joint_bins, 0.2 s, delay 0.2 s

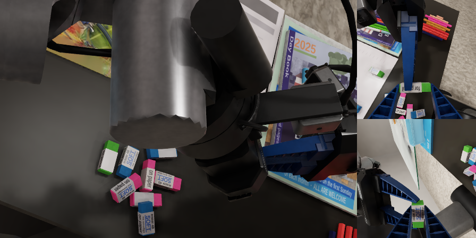R joints -49 -46 48 -62 -136 88 -96, 302 -58 189, -41 87 -28, -6 -33 -94, 17. L joints -38 51 -46 -131 62 52 81, 288 -43 195, 18 -75 -64, -91 -37 19, 44. Camera 34 275 708, 43 -36 -83, 25 -83 49

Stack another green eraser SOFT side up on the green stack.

128 128 128 128 128 128 128 26 129 128 128 128 128 127 129 143
